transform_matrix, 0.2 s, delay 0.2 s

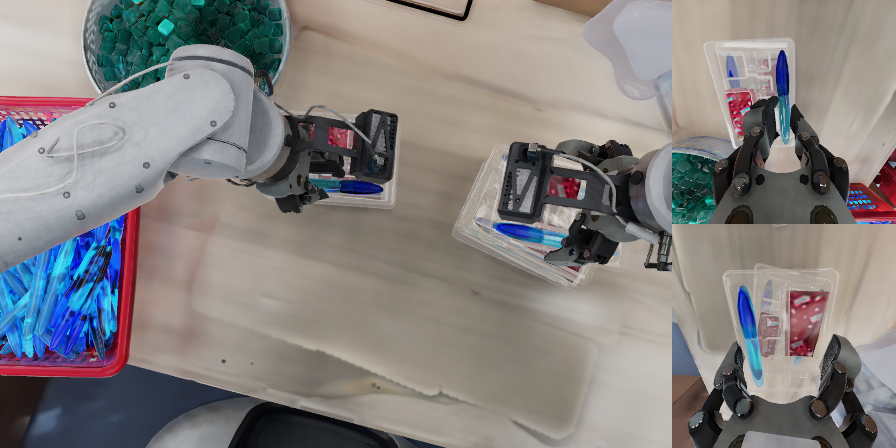R 431 -165 119, -1 35 -94, 100 3 0, 106. L 407 88 49, 5 -37 -93, -99 -17 1, 14. Camera 232 22 926, 15 4 -99, 26 -97 0
right matrix: -0.029 0.999 -0.013 0.431 0.938 0.032 0.346 -0.165 0.346 -0.002 -0.938 0.119; gripper: 0.106
left matrix: 0.160 -0.986 0.054 0.407 -0.912 -0.169 -0.374 0.088 0.378 0.011 -0.926 0.049; gripper: 0.014

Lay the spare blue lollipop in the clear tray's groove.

right matrix: -0.029 1.000 -0.013 0.431 0.938 0.031 0.346 -0.165 0.346 -0.002 -0.938 0.120; gripper: 0.103
left matrix: 0.161 -0.986 0.053 0.407 -0.911 -0.169 -0.375 0.088 0.379 0.012 -0.925 0.049; gripper: 0.024
